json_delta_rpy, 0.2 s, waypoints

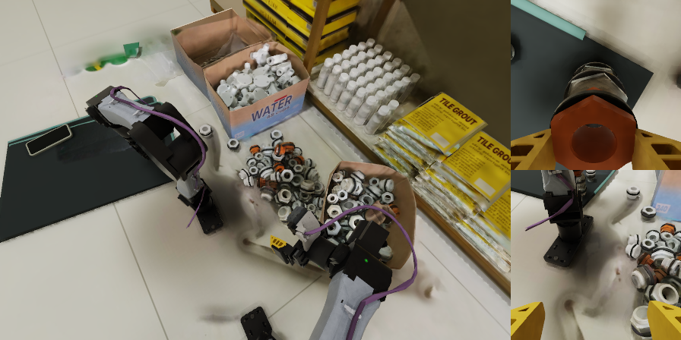R 161 0 225, -31 84 -45, 94 34 -1, 66. L -70 433 131, 14 5 -99, 34 -94 0, 42. Camera 33 -87 784, 22 41 -89, 89 -46 1

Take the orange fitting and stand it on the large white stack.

{"right": {"rotation": {"roll": 0.0, "pitch": -0.1, "yaw": 0.0}, "grip": 0.72}, "left": {"position": {"x": 2.9, "y": -0.2, "z": -4.3}, "rotation": {"roll": 0.7, "pitch": -0.7, "yaw": -0.1}, "grip": 0.39}}
